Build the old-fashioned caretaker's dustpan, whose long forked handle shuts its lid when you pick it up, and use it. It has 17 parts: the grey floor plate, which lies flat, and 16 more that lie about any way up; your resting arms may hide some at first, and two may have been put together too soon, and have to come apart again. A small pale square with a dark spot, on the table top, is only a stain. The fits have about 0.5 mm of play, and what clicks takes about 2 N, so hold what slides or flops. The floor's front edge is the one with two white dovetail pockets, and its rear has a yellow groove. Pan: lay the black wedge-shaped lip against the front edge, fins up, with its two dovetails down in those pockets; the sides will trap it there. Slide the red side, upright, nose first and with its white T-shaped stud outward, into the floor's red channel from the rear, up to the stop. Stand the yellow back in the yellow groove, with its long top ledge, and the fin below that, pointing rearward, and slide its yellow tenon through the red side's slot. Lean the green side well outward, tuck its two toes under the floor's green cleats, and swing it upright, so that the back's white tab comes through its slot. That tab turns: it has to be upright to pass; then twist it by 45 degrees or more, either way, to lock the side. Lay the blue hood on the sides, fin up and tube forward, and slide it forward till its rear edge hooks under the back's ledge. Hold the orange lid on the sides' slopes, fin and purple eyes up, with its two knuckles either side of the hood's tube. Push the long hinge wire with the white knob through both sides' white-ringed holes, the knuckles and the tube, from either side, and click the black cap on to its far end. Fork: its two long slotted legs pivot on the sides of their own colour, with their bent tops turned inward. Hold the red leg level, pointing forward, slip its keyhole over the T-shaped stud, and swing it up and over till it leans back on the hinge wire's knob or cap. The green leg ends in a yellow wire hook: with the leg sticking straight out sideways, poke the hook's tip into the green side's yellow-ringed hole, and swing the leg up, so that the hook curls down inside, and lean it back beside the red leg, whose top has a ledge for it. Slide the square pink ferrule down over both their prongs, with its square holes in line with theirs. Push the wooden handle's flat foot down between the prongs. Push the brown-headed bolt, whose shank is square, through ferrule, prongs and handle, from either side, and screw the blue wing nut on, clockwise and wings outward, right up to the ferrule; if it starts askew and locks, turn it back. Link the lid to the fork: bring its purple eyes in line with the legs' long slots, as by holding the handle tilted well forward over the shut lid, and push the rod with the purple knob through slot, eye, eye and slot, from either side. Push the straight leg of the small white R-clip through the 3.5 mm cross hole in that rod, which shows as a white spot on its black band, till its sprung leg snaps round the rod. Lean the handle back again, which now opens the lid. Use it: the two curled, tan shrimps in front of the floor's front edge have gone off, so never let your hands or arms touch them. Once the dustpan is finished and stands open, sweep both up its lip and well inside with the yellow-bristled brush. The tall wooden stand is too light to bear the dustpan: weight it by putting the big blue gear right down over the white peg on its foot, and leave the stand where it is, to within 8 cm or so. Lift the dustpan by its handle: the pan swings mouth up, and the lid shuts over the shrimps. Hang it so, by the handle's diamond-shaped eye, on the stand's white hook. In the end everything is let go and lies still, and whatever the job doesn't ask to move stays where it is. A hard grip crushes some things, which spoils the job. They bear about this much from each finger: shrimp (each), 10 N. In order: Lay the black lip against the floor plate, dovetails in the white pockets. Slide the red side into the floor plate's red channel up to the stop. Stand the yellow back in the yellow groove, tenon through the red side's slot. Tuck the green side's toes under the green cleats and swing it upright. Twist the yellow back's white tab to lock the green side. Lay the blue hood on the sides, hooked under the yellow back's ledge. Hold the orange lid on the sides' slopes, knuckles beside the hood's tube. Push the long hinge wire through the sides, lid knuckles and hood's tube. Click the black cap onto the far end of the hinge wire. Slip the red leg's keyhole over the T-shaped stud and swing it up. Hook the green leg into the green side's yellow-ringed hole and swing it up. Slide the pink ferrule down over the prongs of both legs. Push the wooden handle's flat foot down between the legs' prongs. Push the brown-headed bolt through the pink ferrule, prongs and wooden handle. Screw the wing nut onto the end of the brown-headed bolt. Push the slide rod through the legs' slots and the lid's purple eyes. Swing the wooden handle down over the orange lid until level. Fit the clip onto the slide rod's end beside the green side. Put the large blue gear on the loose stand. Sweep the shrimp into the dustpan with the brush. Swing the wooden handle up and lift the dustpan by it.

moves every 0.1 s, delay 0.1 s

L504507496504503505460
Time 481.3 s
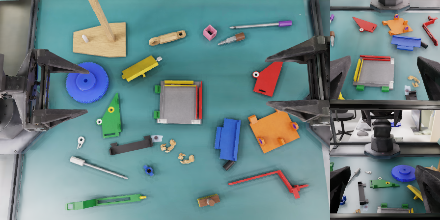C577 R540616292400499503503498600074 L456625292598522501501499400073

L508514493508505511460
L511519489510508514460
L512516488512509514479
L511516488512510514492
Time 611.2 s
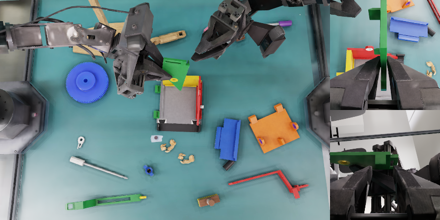C577 R509631313438478425515403517023 L497640305579558480490480403004

R507504510
R507504510
R505504508
R504503505
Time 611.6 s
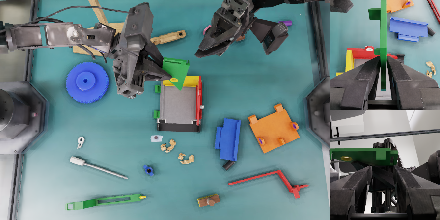C577 R511632315438478425515403517023 L497640305579558480490480403004

R502502504
R502502503
R501502503
R501502503
R502502503
R501501502
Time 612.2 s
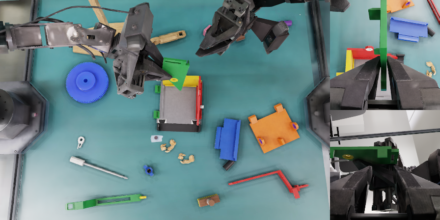C577 R512632316438478425515403517023 L497640305579558480490480403004

hold
hold
hold
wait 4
R511493504503502500520 L493508501494498503497
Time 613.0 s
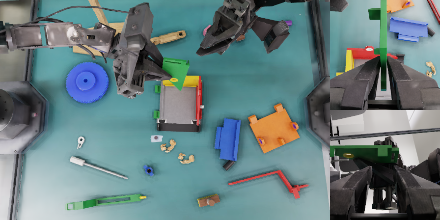C577 R512632316437478425515403517023 L497640305579558480490480403004

R522485508506505500520 L486517502488497507497
R531487498511502498512 L480524503484495509497
R534494483515497495500 L478527502482494510497
R523499481511496496500 L486519500488496507497
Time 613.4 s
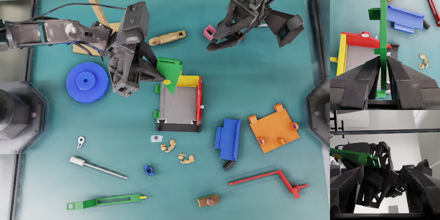C577 R519629317435485425514401508043 L492645305576560475496466406004

R519506476510493495500 L487519499488496507497
R520513471511491493500 L486522498485495508497
R516511475509492494500 L488521498487496508497
R516513472510490494500 L487521499487495508497
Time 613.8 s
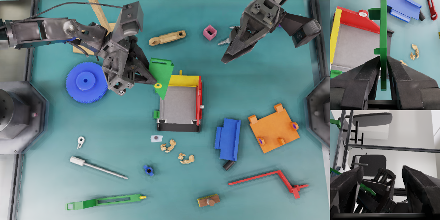C577 R526631310441500419507400495044 L487650305573562470504452412004

R519517468512487493500 L486523497485495509497
R515514474509490495500 L489519497488496507497
R516516474510489495500 L488519498486495507497
R520520472512487493500 L487521496484494508497
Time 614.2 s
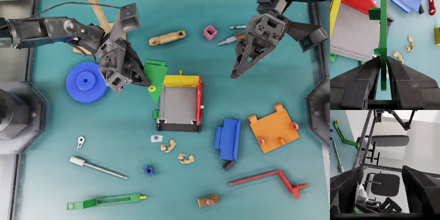C577 R530636301452514414502401483044 L483656305570562465514440421004

R524523470514484492500 L486524496481492510497
R526525470514483492500 L486524495480492510497
R527526474514483493500 L488524495480492509497
R527525477515483494500 L488523495480492509497
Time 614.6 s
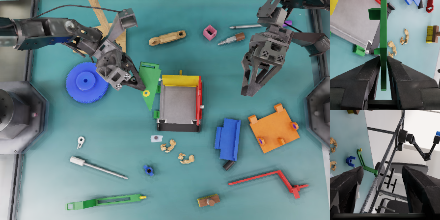C577 R537643292469532410498406467044 L479662304568560458527427438004

R527524481515482494500 L489522495480491509497
R527524483515482494500 L490521495480491509497
R527524486515482494500 L492521495480491509497
R527524489515482495500 L493521496480490509497
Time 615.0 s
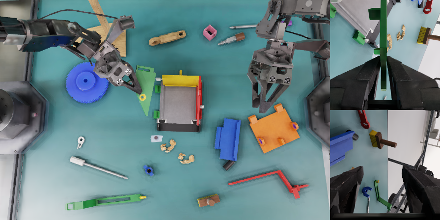C577 R545651286490550414501413450044 L476668303568557453540418459004

R526523493515482496500 L493522496480490509497
R526522495515482496500 L493521496480490508497
R525520498515482496500 L494522497481490509497
R524520499515481496500 L495522496481490509497
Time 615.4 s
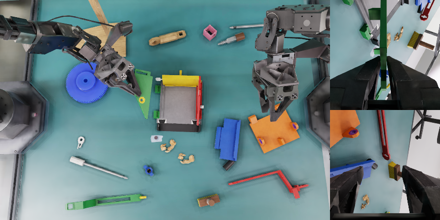C577 R553659283510565425509424436044 L474675303569552449552416484004

R522519502515481497500 L496515496487494506497
R521518504515481497500 L496509496493497503497
R519516507514481498500 L497504496497500501497
R518515509514480499500 L496504495
